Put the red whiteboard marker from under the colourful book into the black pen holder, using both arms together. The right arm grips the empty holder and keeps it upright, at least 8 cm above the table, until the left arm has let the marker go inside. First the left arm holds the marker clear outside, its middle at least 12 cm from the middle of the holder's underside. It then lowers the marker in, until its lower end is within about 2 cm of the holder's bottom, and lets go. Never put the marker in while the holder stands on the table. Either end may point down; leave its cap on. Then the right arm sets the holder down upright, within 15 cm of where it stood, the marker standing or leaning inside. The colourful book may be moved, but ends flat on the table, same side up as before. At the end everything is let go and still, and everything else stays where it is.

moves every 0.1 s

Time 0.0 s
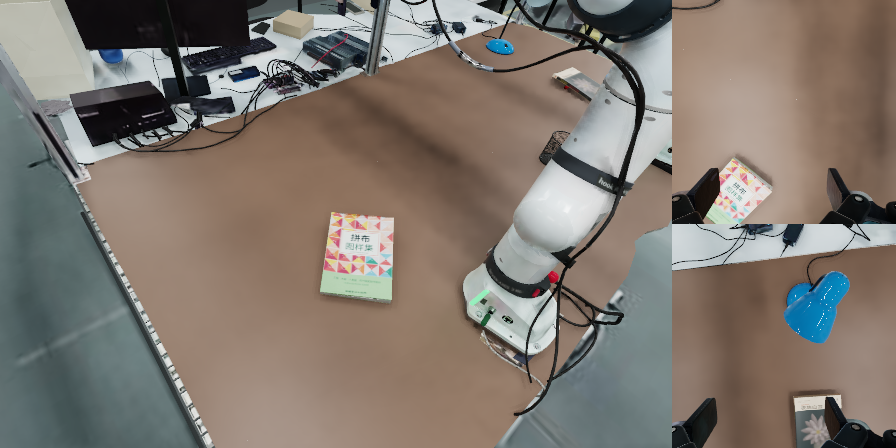C549 R737564668493598516584497554087e801527557 L523578471502600503581496559087e599524379

R499502496500497501500 L501505497500501500500
R499505492500494502500 L502510494500502500500
R498509484499489503500 L503519489500504501500
R498511479499485504500 L503524485500506502500
R497513477499484505500 L504529482500506502500
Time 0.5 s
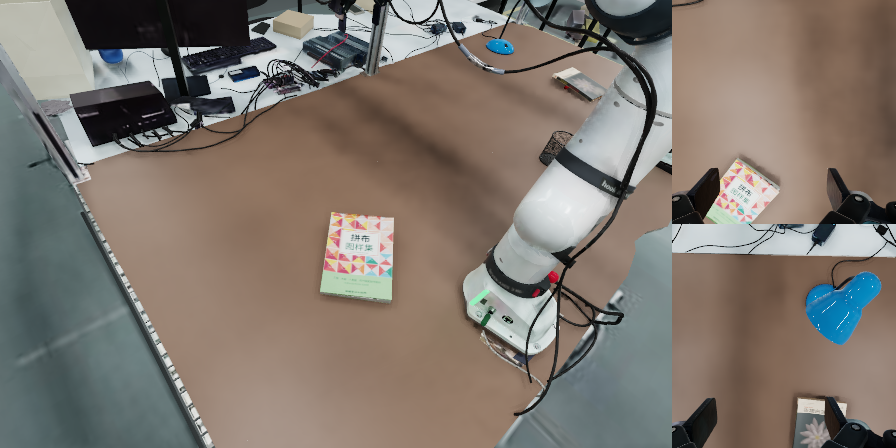C549 R736568661486598513572502569087e805525551 L524587466502600502585498553087e602523375

R498514477499484506500 L504529482500506501500
R498514477498483506500 L504529482500507501500
R497513477499483505500 L504529483500507502500
R497513477499483505500 L505529483500507502500
R497513476499483506500 L505529482500507502500
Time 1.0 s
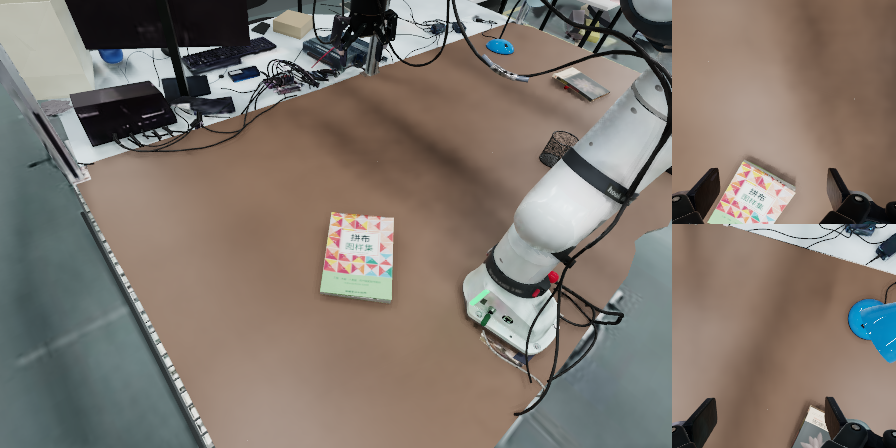C549 R734575648474597503545509589087e811522543 L527603458500600501591500541087e607521368

R497513476498484506500 L504529482500506501500
R497513477499484505500 L504529482500506501500
R496513476499483505500 L504529483500507502500
R497513476499483505500 L504528483500507502500
R498513477498483506500 L505529482501506502500
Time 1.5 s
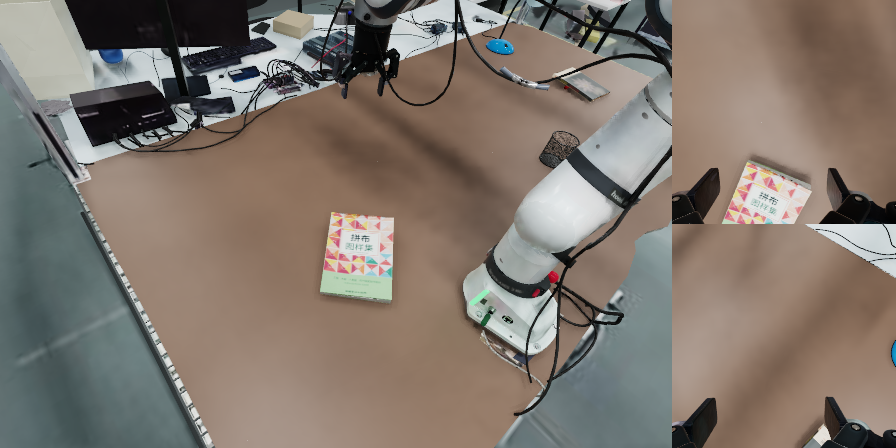C549 R732582636466594491514514598087e814521537 L529618449498600500595502530087e611520364

R498512476498483505500 L504528482501506501500
R498512477499483505500 L504529482500507501500
R497512476499483505500 L504529483500507502500
R497513475498484506500 L504529484500506502500
R498513476498484505500 L505528482500506502500
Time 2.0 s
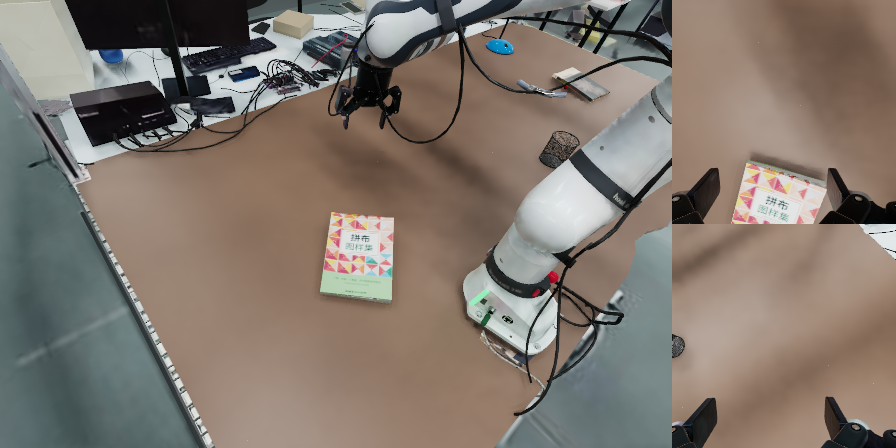C549 R731589623463590477480517597087e816521535 L532634439496600500598504518087e612520361

R498512477499483505500 L503528482500507502500
R497511476499483505500 L503529483500507502500
R497512476498483505500 L504529483500506501500
R498513477498483505500 L504528483500506501500
R497513477498483505500 L503529483500507501500
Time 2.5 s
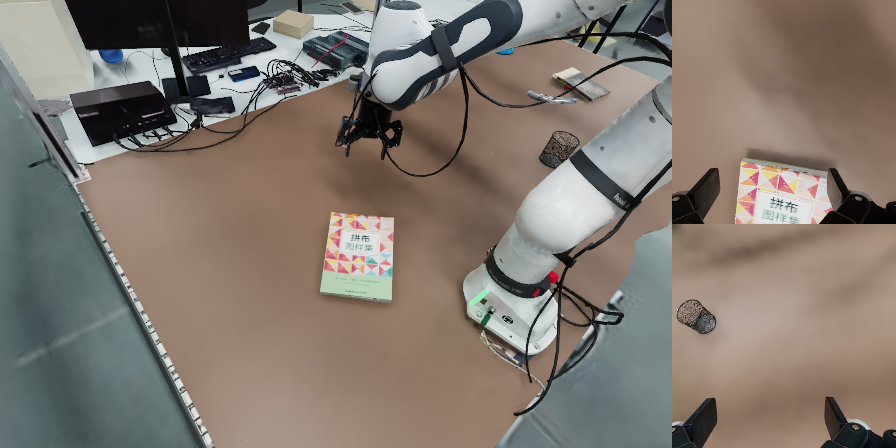C549 R729596610466586462448516584087e816521535 L534649430495600500600505505087e612520360

R497513478498484505500 L503530483500507502500
R498507487499491503500 L501517491500504501500
R499505489499492503500 L501514492500503501500
R499506487500490504500 L501514491500504501500
R498508485499490503500 L503520488500504501500
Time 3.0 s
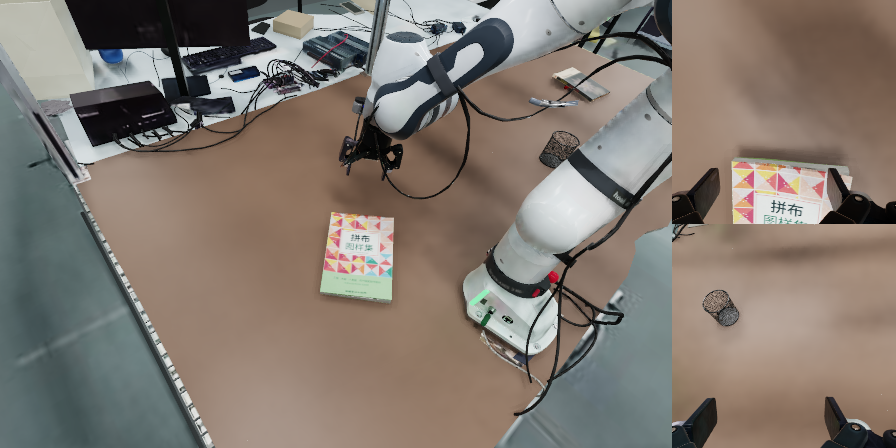C549 R729600602470583454431514571087e815521536 L536660424493600500600507496087e610520362

R498505493500495502500 L501511494
R499503495499496502500 L500506496500502501500
R500503493499495502500 L500507495
R499504492499495501500 L501510494500502501500
R498503494500496501500 L500509496
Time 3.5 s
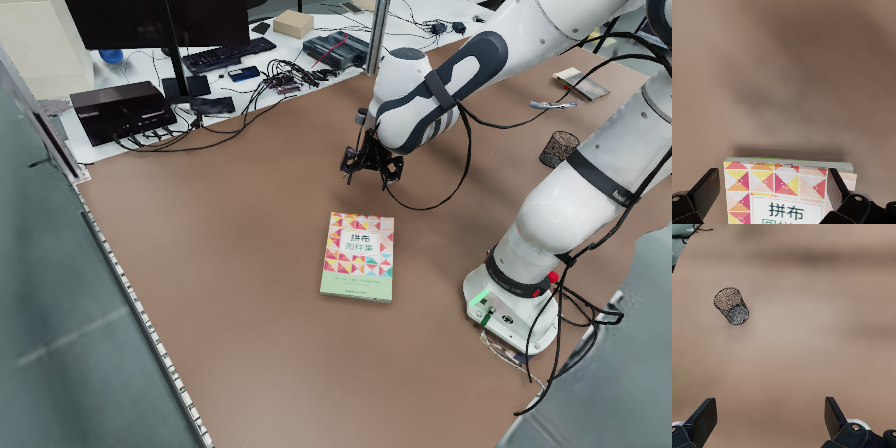C549 R728602598472582451424512564087e815521536 L537664422492600501599508492087e608521363

R499503495500496501500 L500506497
R500503496499496501500 L500506496500501500500
R500503496499496501500 L500506496
R499502496500496501500 L500507496500502500500
R499501497 L499504498
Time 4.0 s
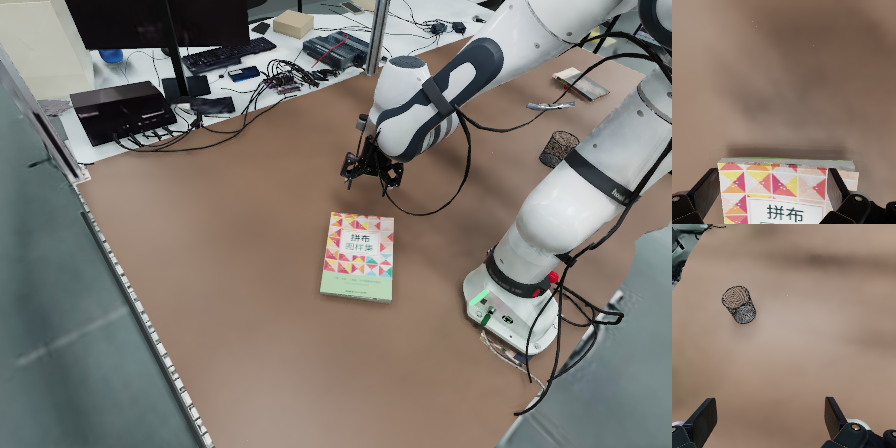C549 R728604596474581448420511558087e814521537 L537667420492600500599508490087e606521365

L499501499
hold
hold
R501502498 L500510501
R501503494500499501500 L500521502
R500505492 L501533504
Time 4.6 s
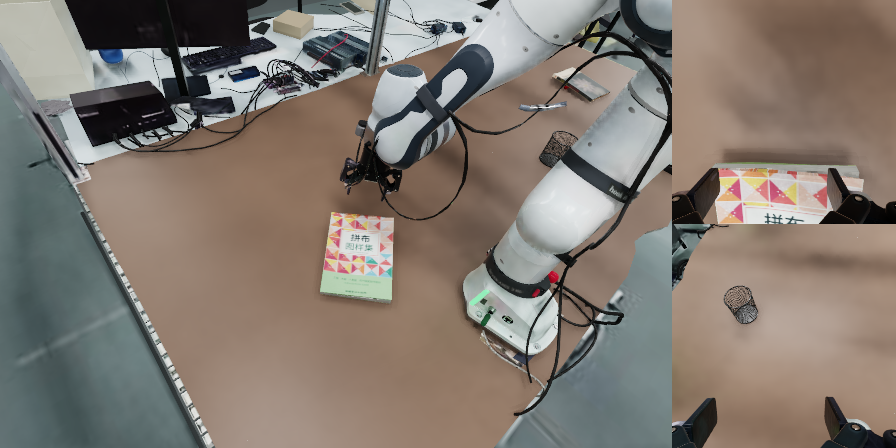C549 R728605594474581448419511558087e814521536 L538673420492600500599508490087e602522369

R498505491 L501535506
R497507487500498501500 L501534505
R497509483499497501500 L500534504500499501500
R497510482500497501500 L498523491
R498510483500497501500 L495512479
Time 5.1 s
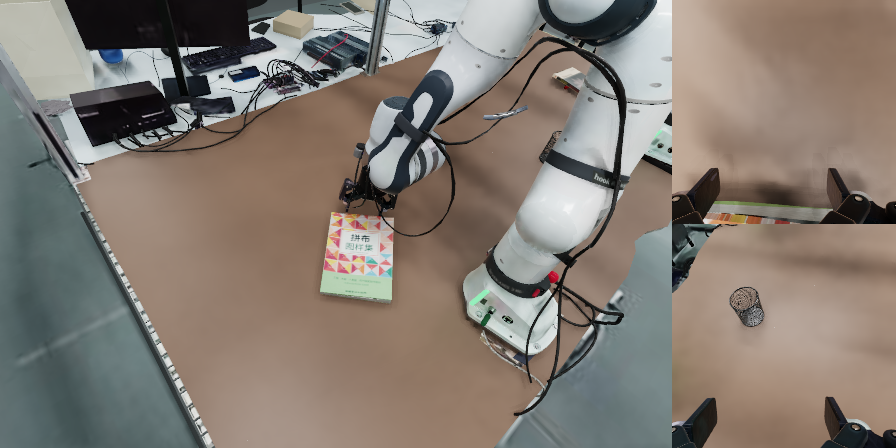C549 R727609587476581446416511554087e816521534 L538689419492600500599508491087e589528382

R498509482500497501500 L493500469
R498509483500497501500 L496499469
R497510483500497502500 L497499470
R497510482500497502500 L496500471
R498510482499497501500 L496500470
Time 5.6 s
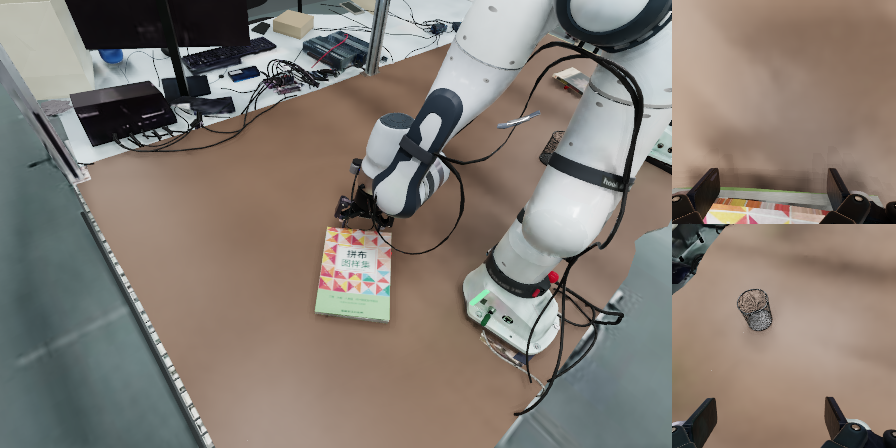C549 R727614578478580444413509548087e817521531 L535689403492600500599508491087e588526376

R498510482500497501500 L496500470
R497509483500497501500 L496499470
R498509482500497501500 L496499470
R497509483500497501500 L496499471
R497510483500497502500 L497500472
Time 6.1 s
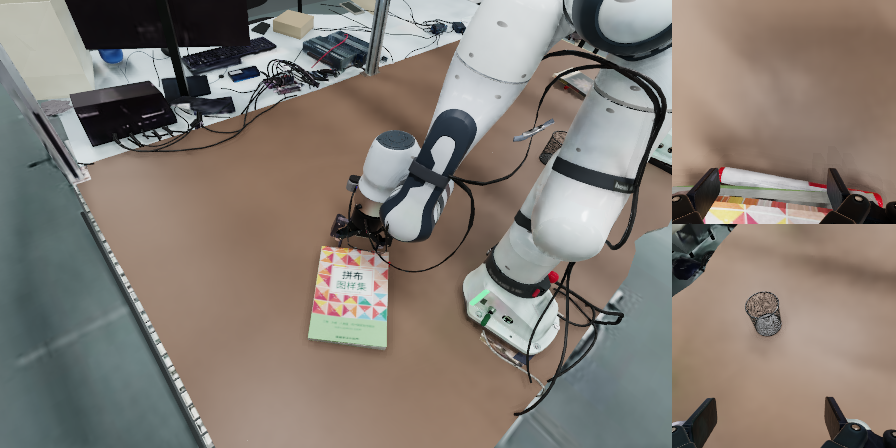C549 R726619569481580443410509542087e818521529 L533689388491600500599509491087e588526370

R498510482499497502500 L497500476
R498510482499497501500 L498500479
R497510483500497501500 L498499482
R497510483500497501500 L498499483
R498510482500497501500 L498499484
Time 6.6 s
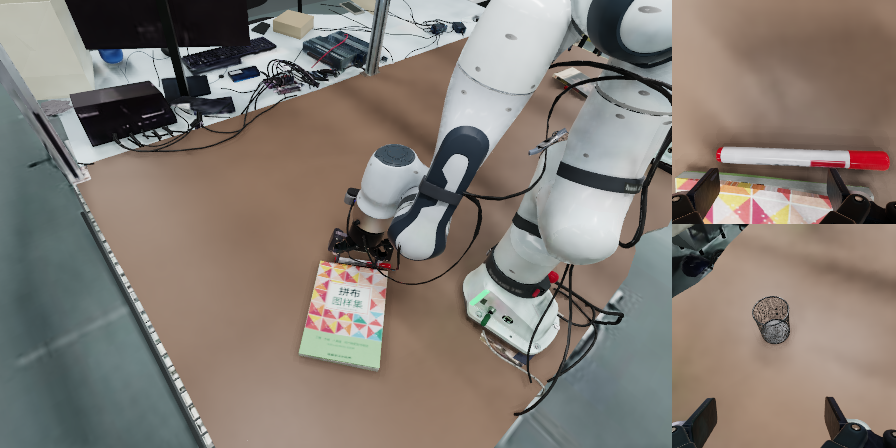C549 R725625559483579441407508537087e819521527 L532689378492600500599508491087e587525366

R498509483500497502500 L498500483
R497509482500497502500 L498499482
R498509482 L498499482
R498510483500498501500 L498495488500499500500
R497510483500497501500 L499491492500497500500
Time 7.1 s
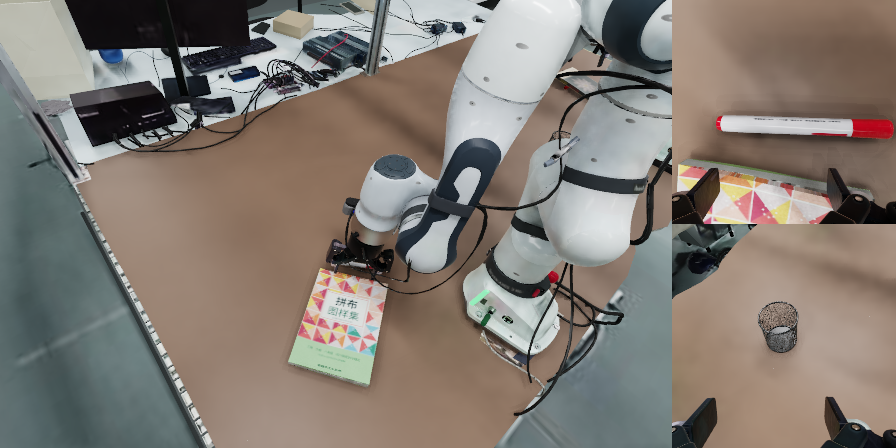C549 R725630550485579440405506532087e820521526 L531688370491600500599509492087e589525362

R497510482499496501500 L501482502500492499500
R497510482499497501500 L504476509500487498500
R497510483500497501500 L506482511499484497500
R497510483500497501500 L507492506499482497500
R497510482500497501500 L507500502499481497500
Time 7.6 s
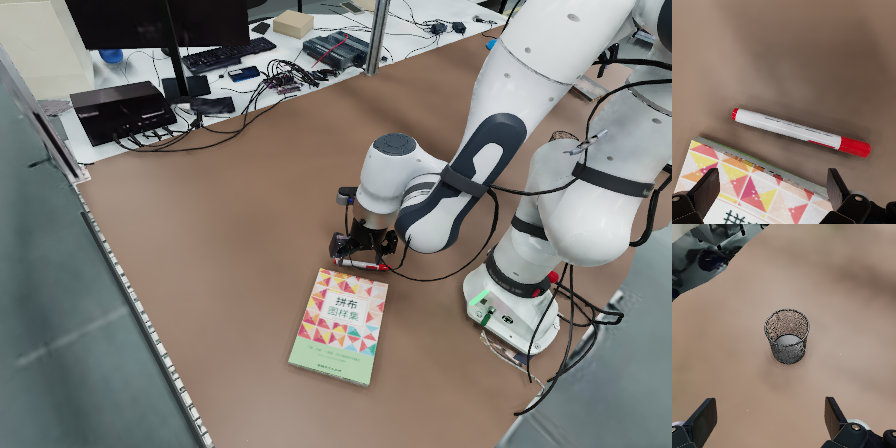C549 R724635541488578439403505525087e819521526 L533681372496600498598505520087e600522362

R497511483500497502500 L505498503498481498500
R497511483499497501500 L505496503498481498500
R497510483499497501500 L506496502498482498500
R496510483500497501500 L506497502499482497500
R497510482500497501500 L505497503499481497500
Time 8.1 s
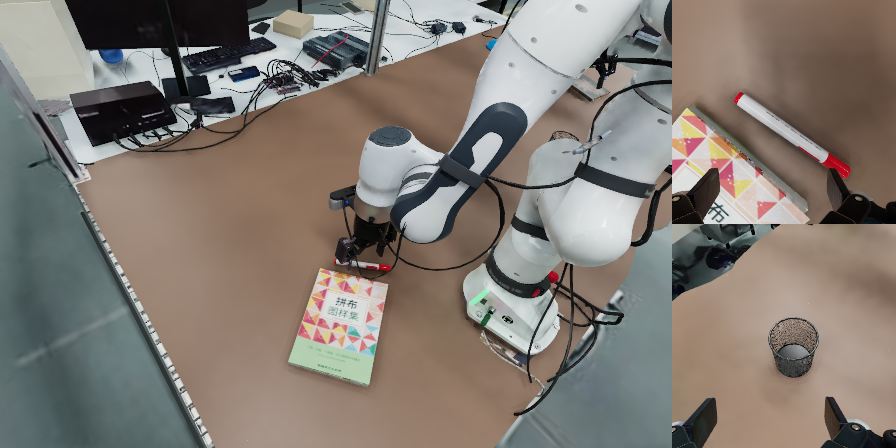C549 R723640532491578438402504519087e817521526 L536679374502600494585502553087e603521362

R498510482500497501500 L505497504499481497500
R497510483499498501500 L506497504499482498500
R497510483499497501500 L506496504499482498500
R497511482500497502500 L506496503499481497500
R497511483500497501500 L506496503499481497500
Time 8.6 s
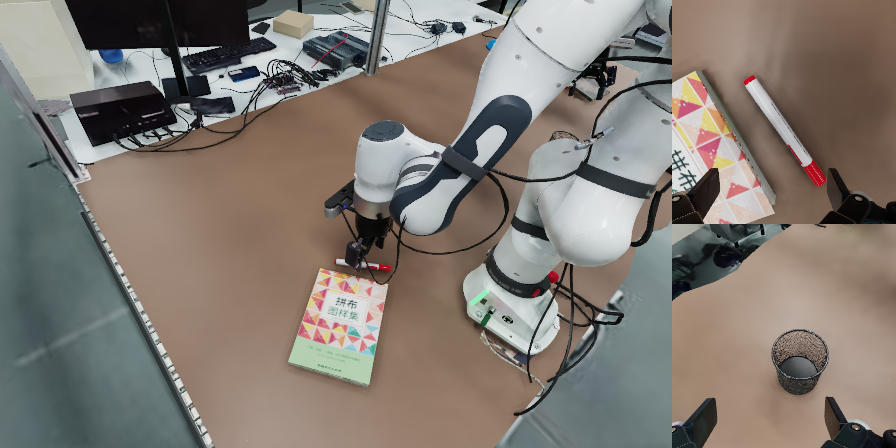C549 R722646523493577437401502513087e814521526 L539678375508599494561499580087e605521363

R498511482500497501500 L506497504499482498500
R496509483499497501500 L506497504499482498500
R496508485 L506497504499484498500
R498506490500499501500 L503498503499489498500
R498505492500498501500 L503498502500491498500
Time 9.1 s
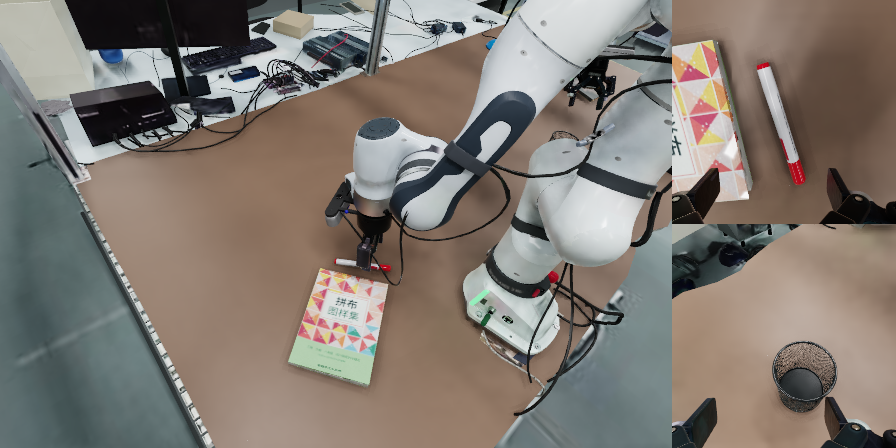C549 R722650515495577436400501509087e812521527 L541677376513599495536499593087e606521363

R499505492 L503498502500491499500
R498505492 L502498501500492499500
R498504493500499501500 L503498501499493499500
R498503493 L503499502500494499500
R498503496 L503498503499489499500
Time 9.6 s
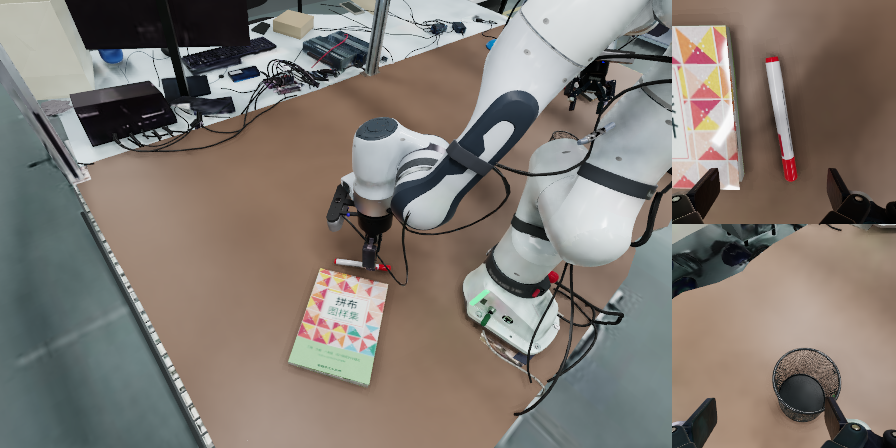C549 R721651512496577436400500507087e810521527 L543676377516599497521500598087e607521363

R499502498 L505497503499482498500
L504497502499489498500
L501498501
hold
hold
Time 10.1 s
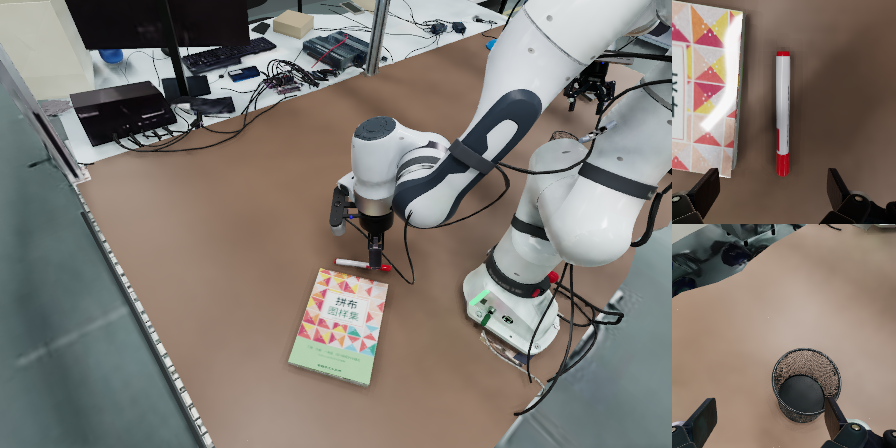C549 R721652512496577436400500507087e810521527 L544676377518598498509500600087e608521363

hold
hold
R499506493500499500460 L501506501500500500460
R499512487500499500460 L502512503500501500460
R498518480500500500460 L503519504500501500460
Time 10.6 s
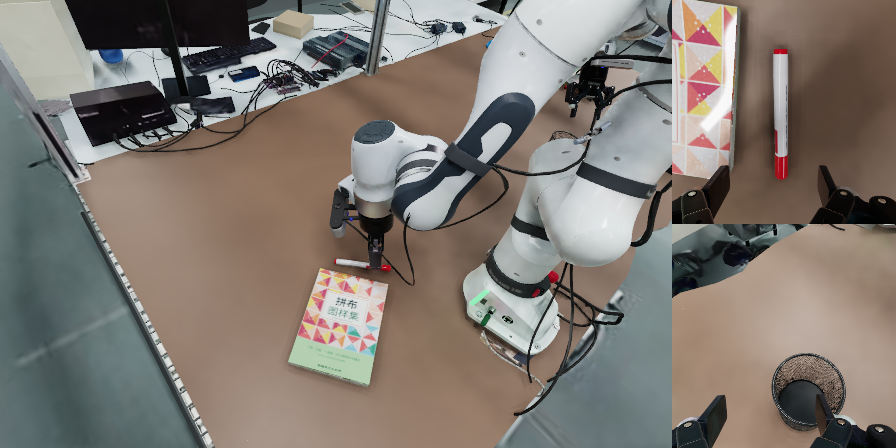C549 R721655508496577436400500506069e807521528 L544679378518598498510500600069e605521364

R497519479500501500467 L503521504500501501464
R497520480500500500478 L502518502500500501473
R497519483500500500488 L502514501500500500483
R498512490 L501508500500500500492
R498510495 L499506500
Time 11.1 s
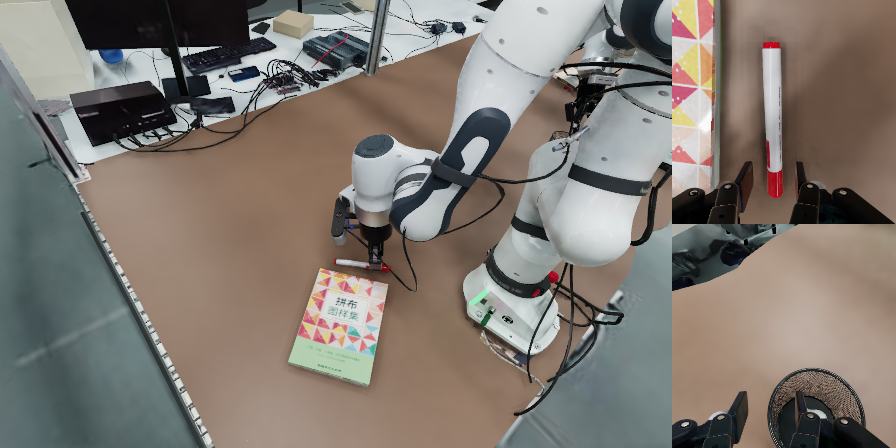C549 R720663499496577436400500506042e800523529 L546686379518598498510500599037e595523365

R498511497 L500506500
R499515497 L500507500
R498510498 L500505500
R498505499 L499504499
R499505499 L500504499
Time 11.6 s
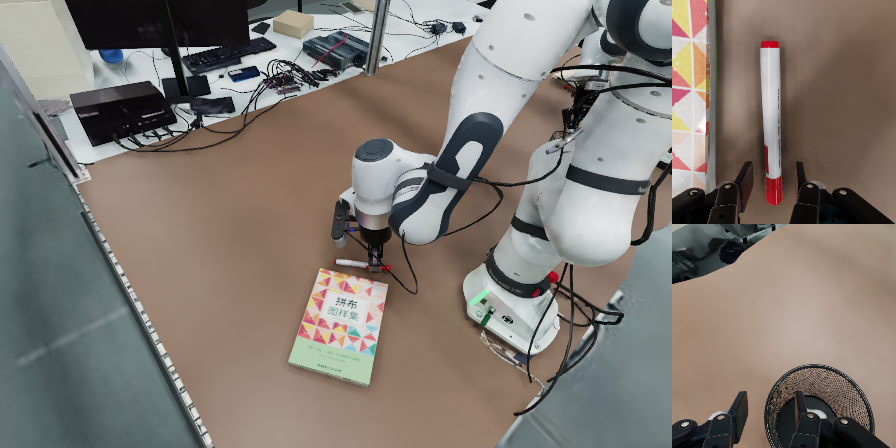C549 R720668498496577436400500506042e795524531 L546688379518598498510500599037e592524365

R499508499 L500505499
R499509500 L500504500
R498507500 L499504500
R499505500 L499503500
R499503500 L499502500
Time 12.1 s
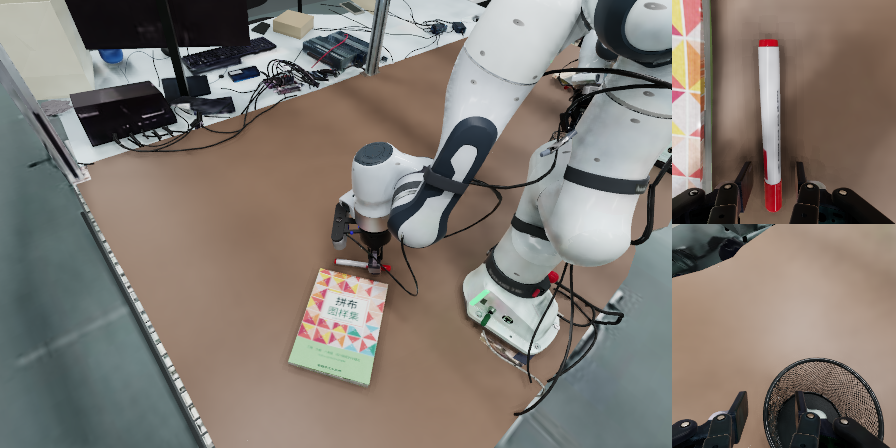C549 R720672498496577436400500506042e792525532 L546690379518598498510500599037e590524366

hold
hold
hold
hold
R499500499500500500460 L500500499500500500462
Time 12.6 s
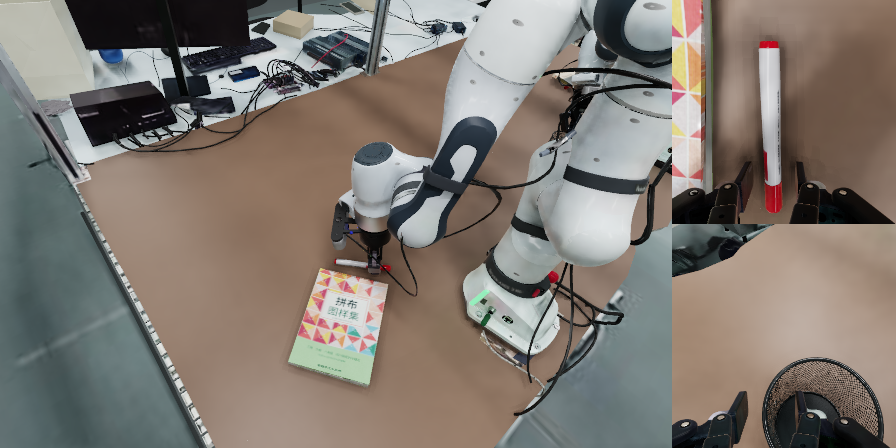C549 R720672498496577436400500506040e791525532 L546690379518598498510500599036e590524366

R499500500500500500460 L500500499500500500462
R500500500500500500461 L500500500500500500466
R500500500500500500471 L501500500500500500475
R500500500500500500481 L501500500500500500485
R500500500500500500490 L500500500500500500486
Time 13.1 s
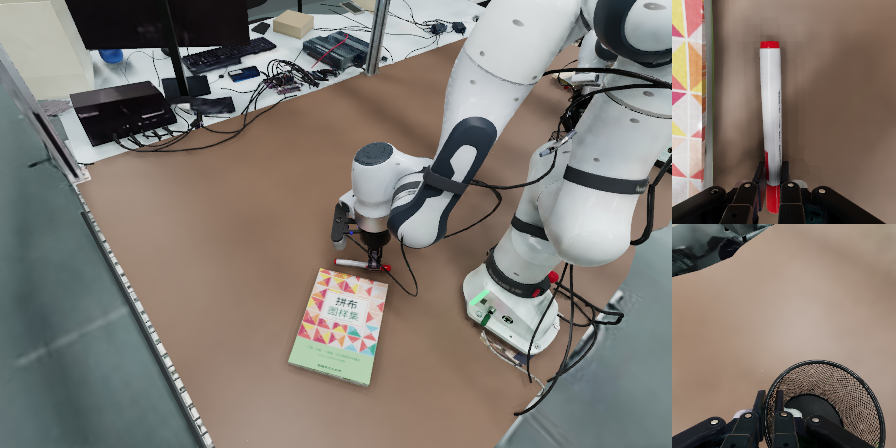C549 R720672498496577436400500506010e792525532 L546690379518598498510500599014e591524365

R500500500500500500490 L500500500500500500486
R500500500500500500490 L500500500500500500486
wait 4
R500495500 L501489500
R500490500 L501478501
R501483500 L504469507500500498490
R502480501 L509469514500499495490
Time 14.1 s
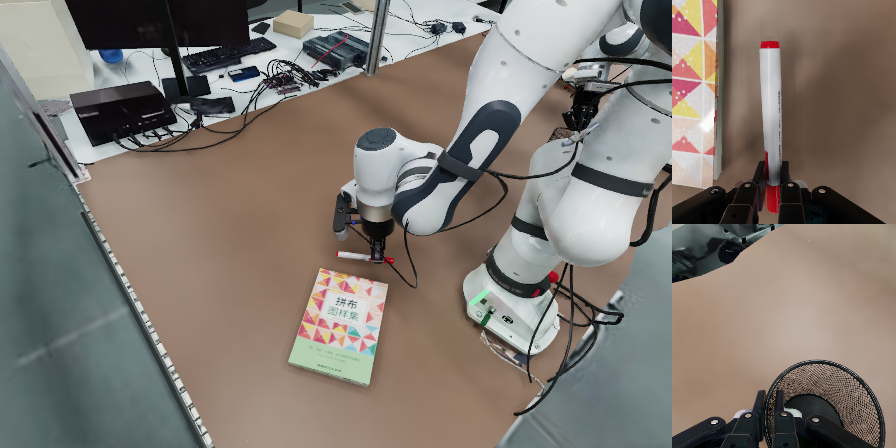C549 R720667498496577436400500507009e795524530 L547681380519598498510500600014e601522365

R501480501 L512476522500498492490
R499481501 L513480525500497491490
R496482501500501500490 L514483527500497491490
R494482501 L514483527500497491490
R491483501500502500490 L514482528500497491490
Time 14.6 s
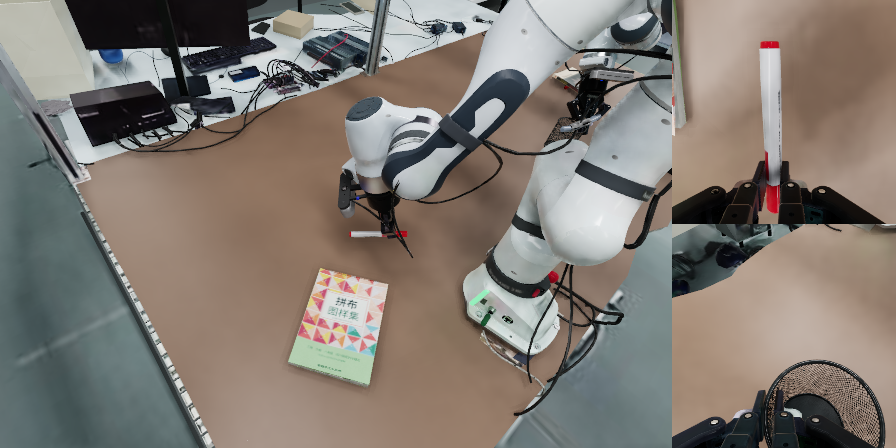C549 R717658498494577436400499508009e803522527 L554671393535594498505500600014e608521365

R489485501500503499490 L514482528500497491490
R487487501500503499490 L514483527500497491490
R486489500500503499490 L515483527500497491490
R484491501500504500490 L515483527500497490490
R483494500500504500491 L515483527500497490490
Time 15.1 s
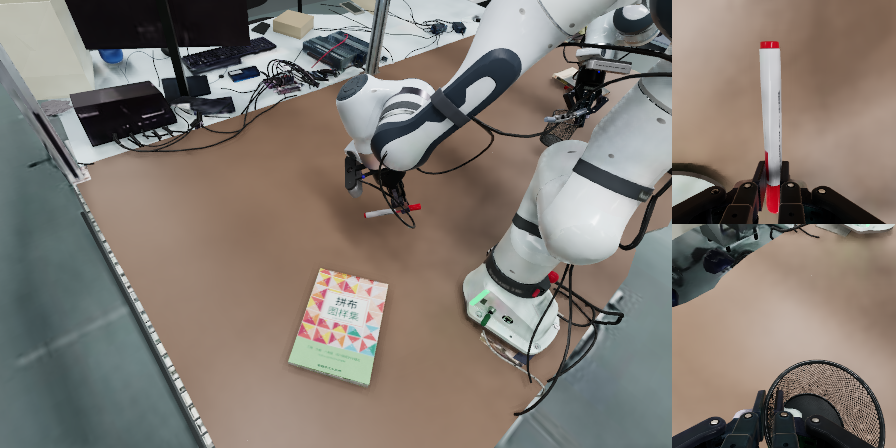C549 R710652498490577436401500515009e804522527 L563662407550587500499500600014e608521367

R482496500500504500490 L514483527501497491490
R481497499500504500490 L515483527501497491490
R481497500500505500491 L516483527501497491490
R481496499500505500491 L515483527501497491490
R481496499500504500491 L516483527501497490490
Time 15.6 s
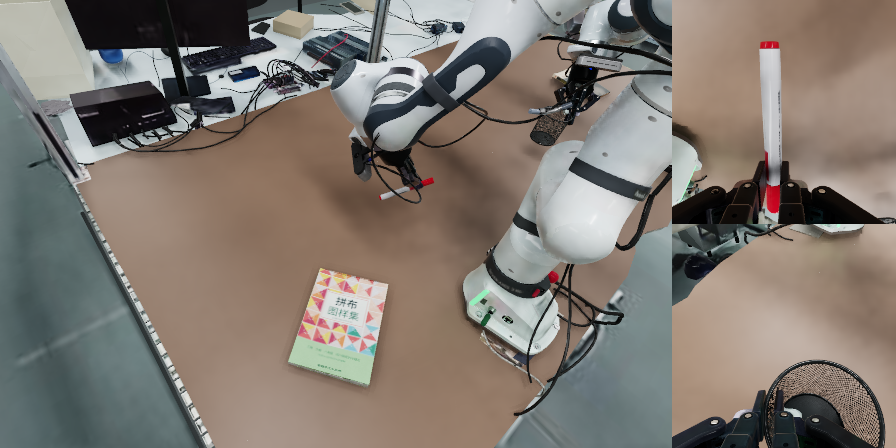C549 R700651498485577437403500523009e800523529 L571654420563577504494500600014e605521369

R481496499500504500491 L517482526501497490490
R481497500500504500490 L516483527501497491490
R481497500500504500491 L516482526501497491490
R481496499500504500491 L517482526501497491490
R481496499500505500491 L516483526501497491490
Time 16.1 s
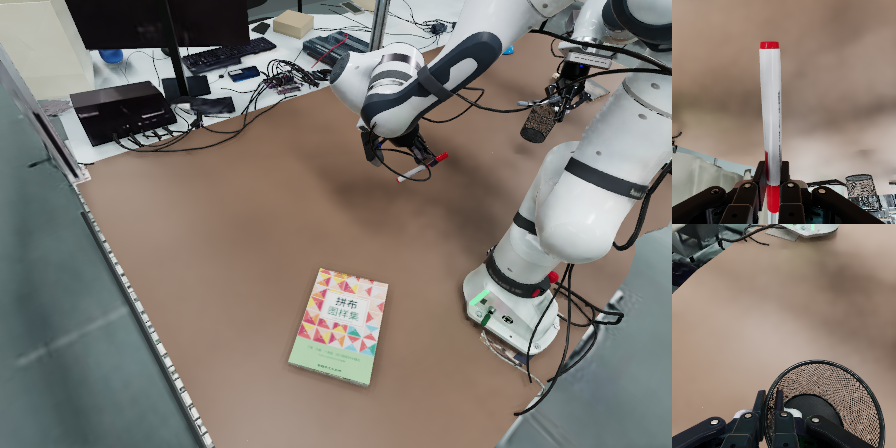C549 R690649498480576439405500531009e795524530 L580645433575565509488500599014e602522371

R481496500500505500491 L517483526501497491490
R481496500500504500491 L517482526502497491490
R481497500500504500491 L517482526502497491490
R481497500501504500491 L518482525502497491490
R482496499501504500491 L518483525502497490490
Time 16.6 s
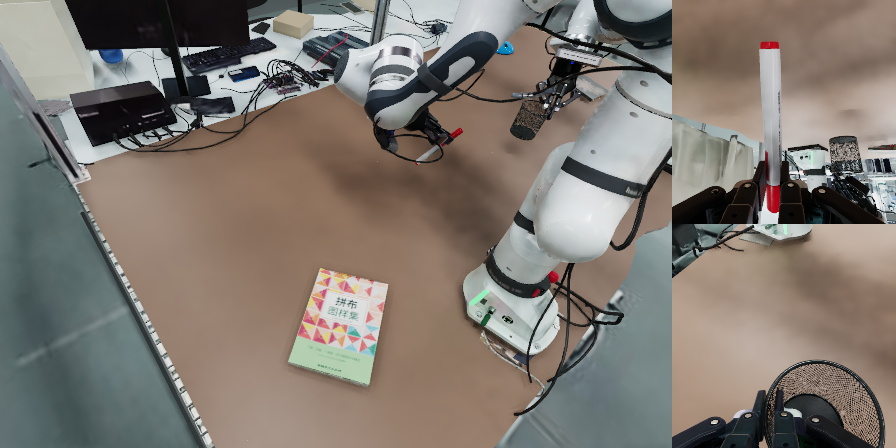C549 R681647498475577441408500539009e791525531 L590636446584552515482500598014e600523373

R481496499500504500491 L518483525502497490490
R481496500500504500491 L518483525502497491490
R481497501500504500491 L519482525502497492490
R481496500500504500491 L519481524502497491490
R482496500500504499491 L519482524503497491490
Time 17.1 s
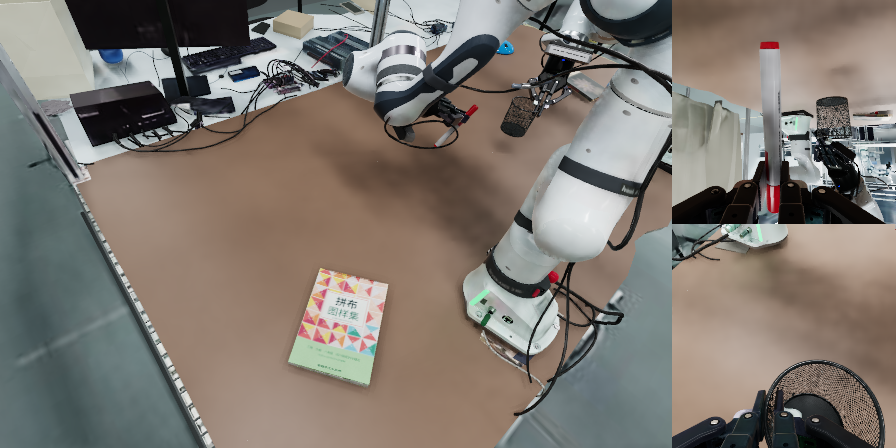C549 R671645498470576442411500546009e786527532 L600627458591537521477500597014e599523376

R481497500501504499491 L519483524503497491490
R481496500501504500491 L520482524502496491490
R489498500 L520482523503496491490
R497499500 L520483523503497491490
L521485523503497491490
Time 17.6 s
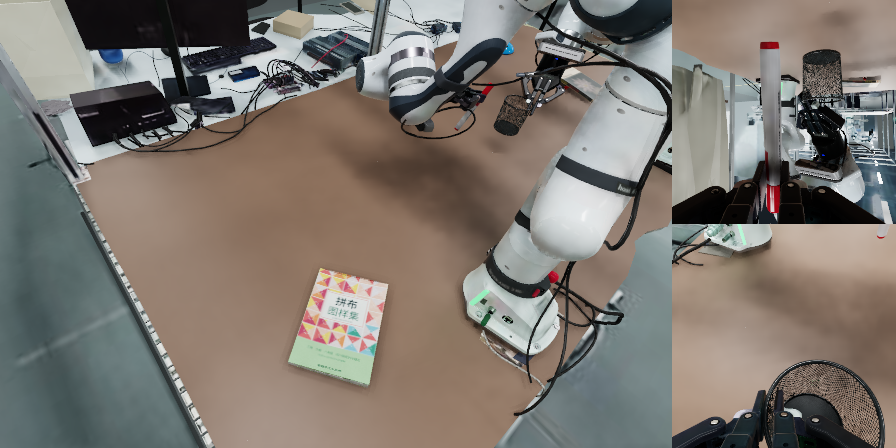C549 R665645498468577444413500550009e783528533 L611618469594520528471500596014e599524378

L521485524503497491490
L522485523503497491490
L523486523503497491490
L523488523504496491490
L524490523504496492490
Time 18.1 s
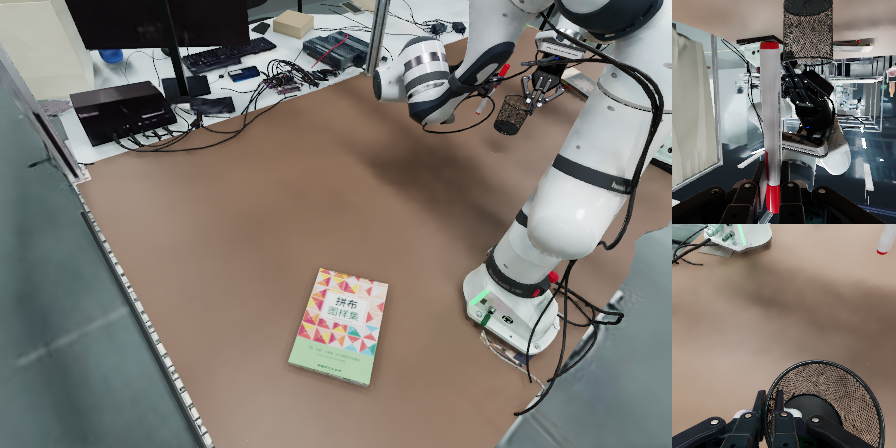C549 R665644498468577444413500550009e783528533 L623611481594503534466500594013e598525382

L525493522504496492490
L525494523504497491490
L525497522503497491490
L525499523503497492490
L527498522503497495490
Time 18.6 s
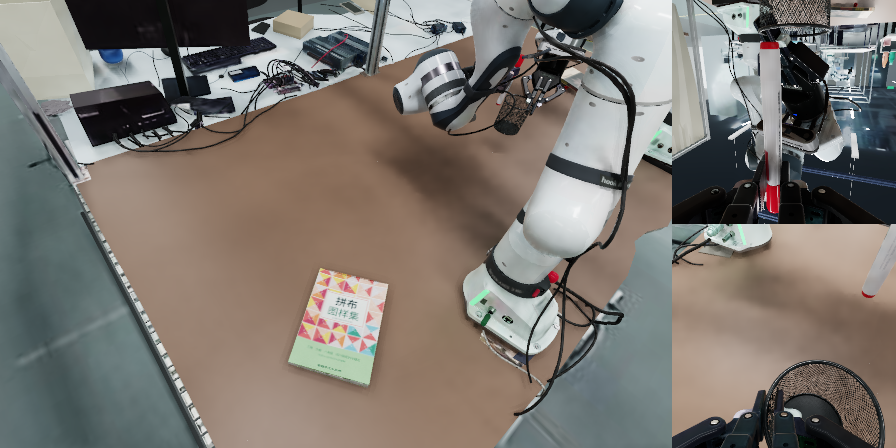C549 R665644498468577444413500550009e783528533 L637609492592488538461501592013e595528388

L527498522503497496490
L525498519502498497490
L520499516
L515499514
L508499509
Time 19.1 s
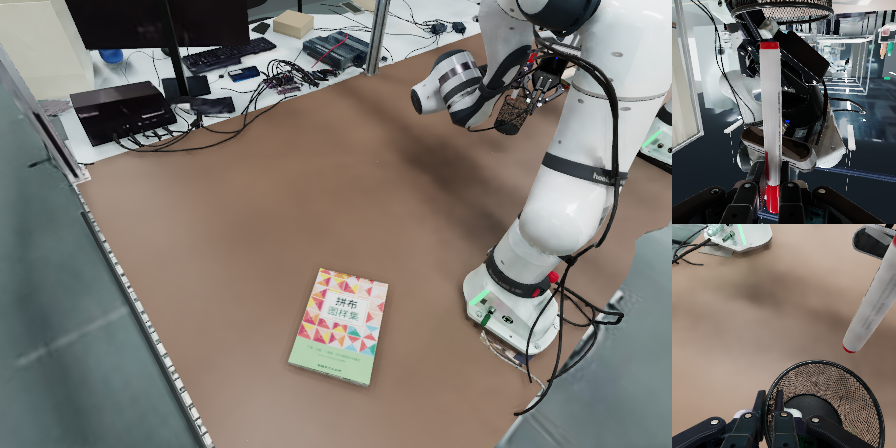C549 R665644498468577444413500550009e783528533 L649609499590484540460500592013e595530393

L507499507501499499490
L507499507
L509499508
L508499507
L505499506
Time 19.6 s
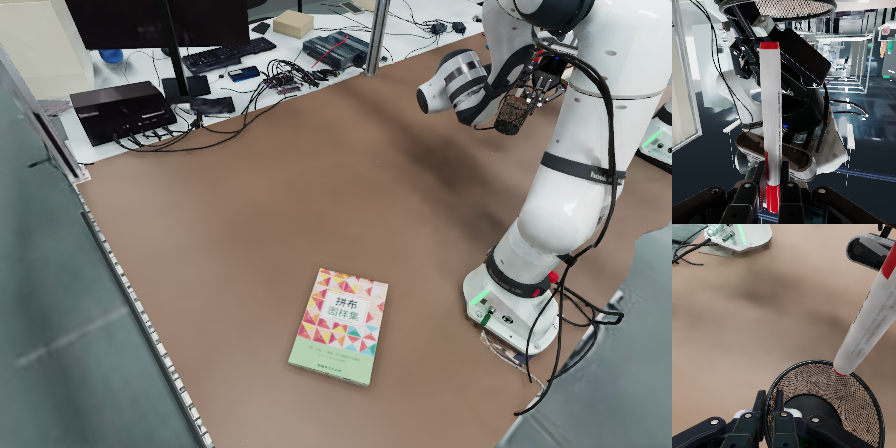C549 R665644498468577444413500550009e783528533 L652609502590483540460500591013e596530394

L505499506
L506499506
L506499506
L503499504
L500499503
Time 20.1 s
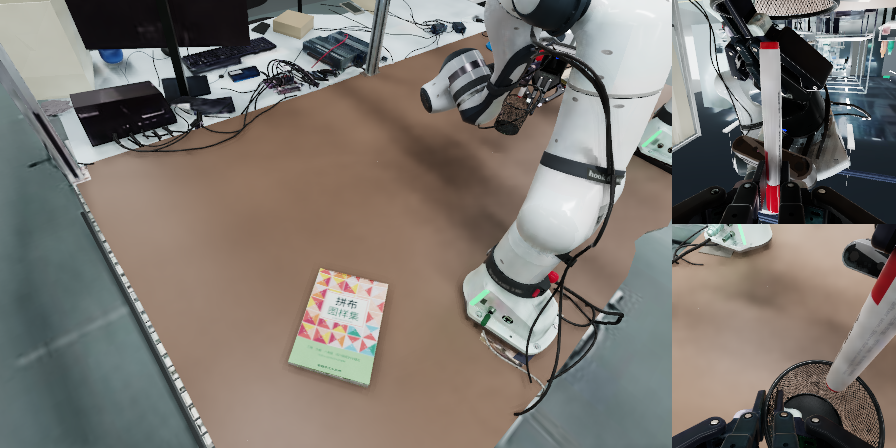C549 R665644498468577444413500550009e783528533 L655609503590483540460500591013e596531395

L499499502
L500499502
L500499502
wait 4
L500509501
L499519502
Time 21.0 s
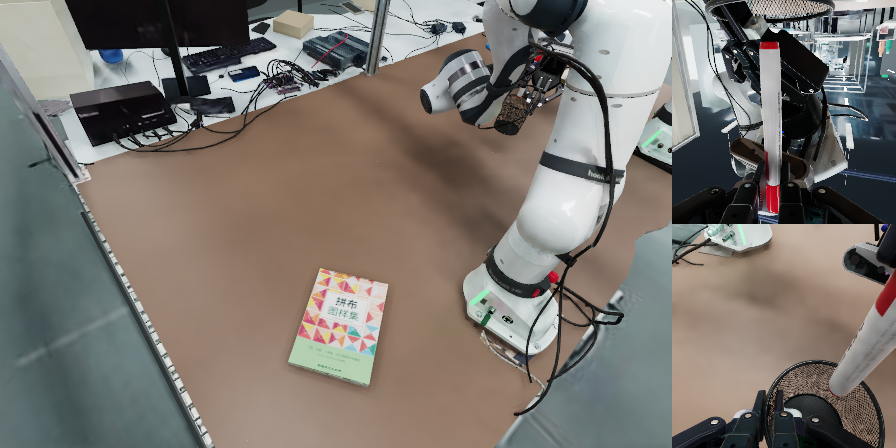C549 R665644498468577444413500550009e783528533 L655611504590483541459500591013e595532397

L500527502
L499527501
L500526500
L500525500
L500524500
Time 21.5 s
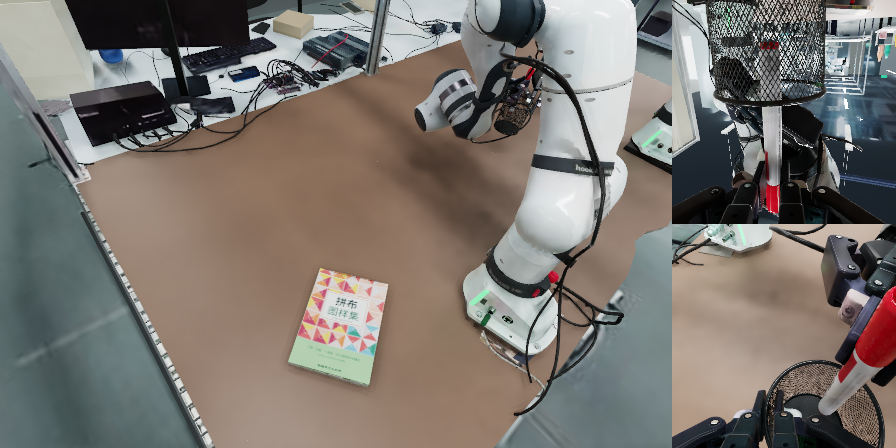C549 R665644498468577444413500550009e783528533 L655625504590483541459500591013e588539405

L500520500
L500515499
L500508499
L500507499
L500508500
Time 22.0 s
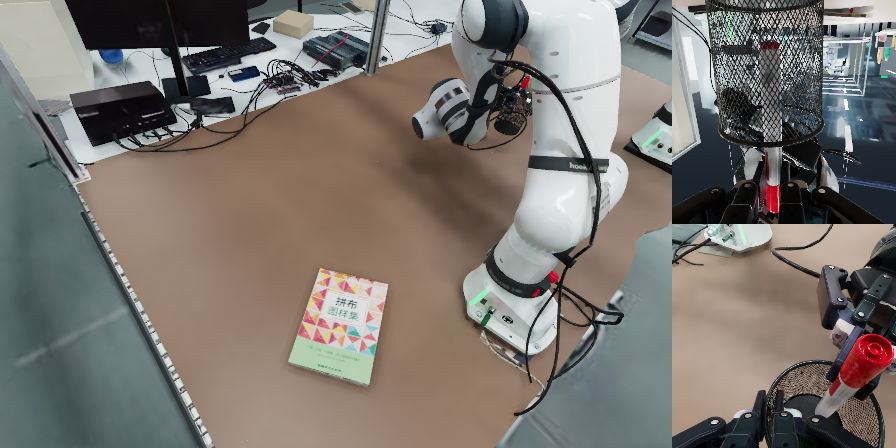C549 R665644498468577444413500550009e783528533 L655631504590483541459500591013e585544409

L500509500
L499508499
L499507499
L500508499
L501507500
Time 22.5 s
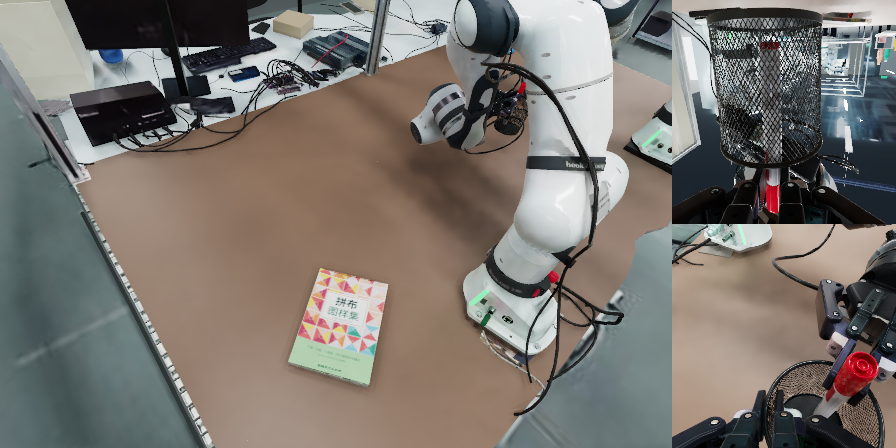C549 R665644498468577444413500550009e783528533 L655635504590483541459500591013e583546411

L500504499
hold
hold
hold
hold
hold
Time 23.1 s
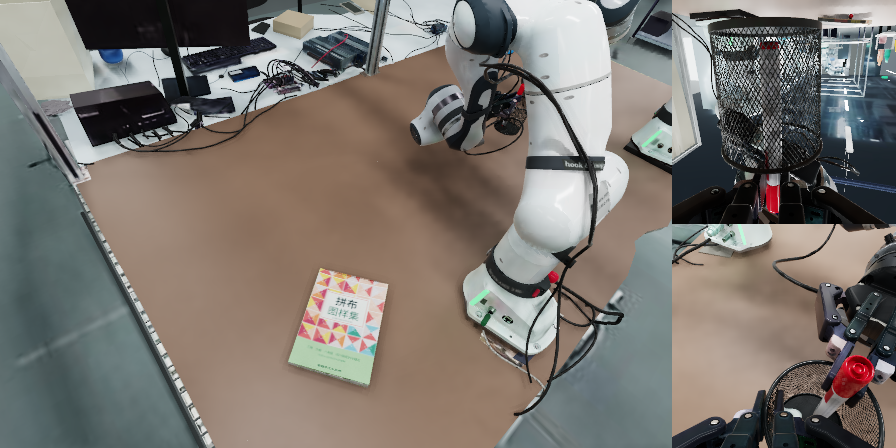C549 R665644498468577444413500550009e783528533 L655636504590483540459500591013e583547411

hold
hold
L500500500500500500519
L500500500500500500519
L500500500500500500519
L500500500500500500511
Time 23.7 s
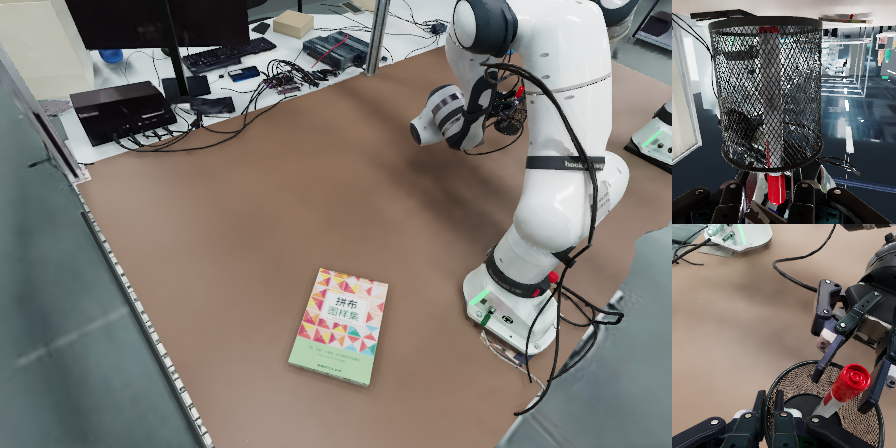C549 R665644498468577444413500550009e783528533 L655636504590483540459500591032e583547411

hold
hold
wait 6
L491501496
L483502492
L474500489
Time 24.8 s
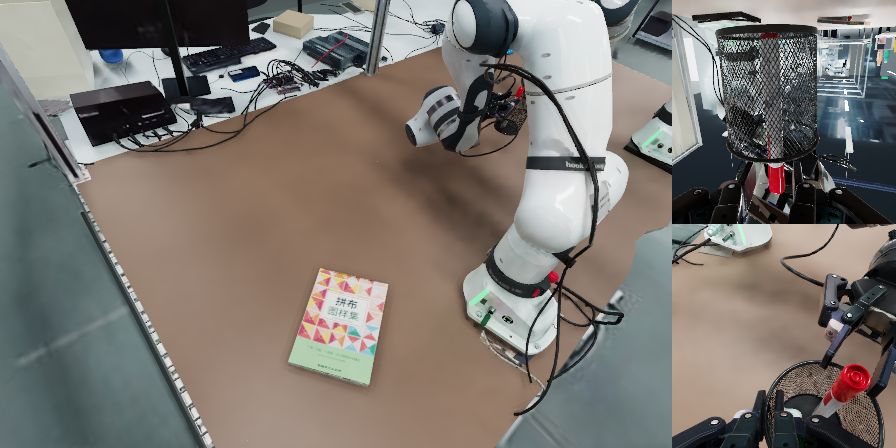C549 R665644498468577444413500550009e783528533 L650636502590483540459500591033e582546410

L472499489
L472496491
L473495492
R509502500500498500491 L473493494
R517503500500496500491 L473491496
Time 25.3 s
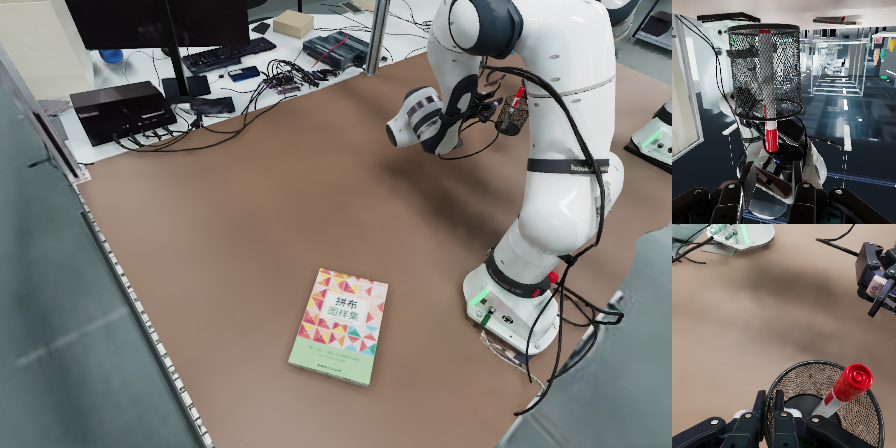C549 R667645498469577444412500548009e784528533 L635634498590483541459500591033e578545405

R528504501500493500491 L472490497
R531504500499492500491 L473490497
R533505500499492500491 L473491497
R532505500500492500491 L473490497
R532505500500492500491 L484494499
